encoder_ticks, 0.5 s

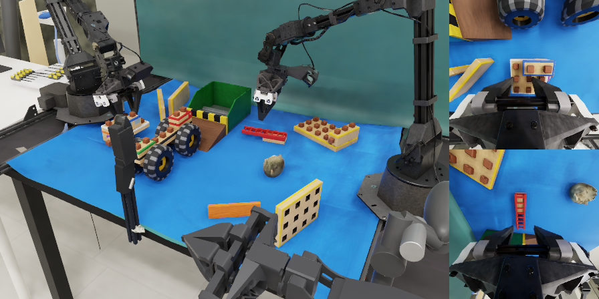R joints -19 15 10 4 60 147, 129 -69 88, -3 10 -99, -98 -20 1, 47. L joints -14 -30 66 5 40 -15, -36 280 62, -1 -25 -97, -100 4 0, 45. Camera -777 -448 546, 75 42 -51, 49 -87 0
1831,2218,2166,2094,2732,3723,47,1889,1712,2797,2103,2498,1877,45

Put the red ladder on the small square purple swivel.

1824,2252,2172,2060,2737,3745,48,1889,1712,2797,2103,2498,1877,0
